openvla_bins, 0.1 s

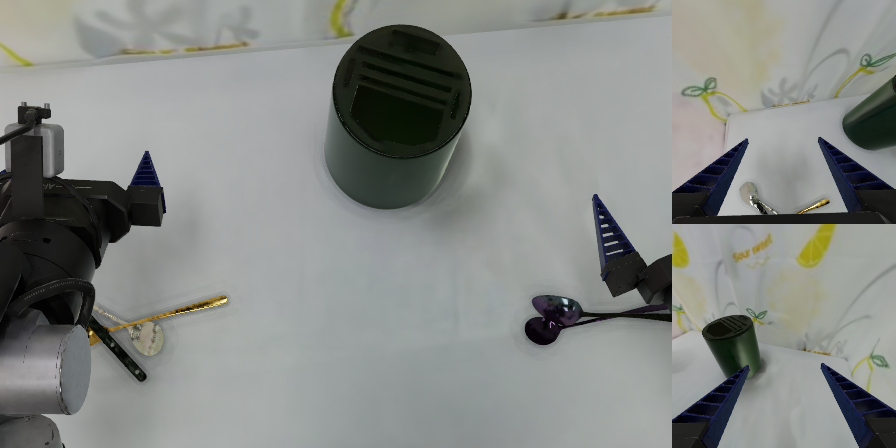R 303 -40 803, -37 -83 42, 93 -37 7, 103. L -243 -68 825, 4 -66 75, 100 5 0, 103. Camera 1018, 0 -20 -98

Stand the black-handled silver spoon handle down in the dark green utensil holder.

129 133 131 123 131 129 255 127 133 131 125 129 125 255
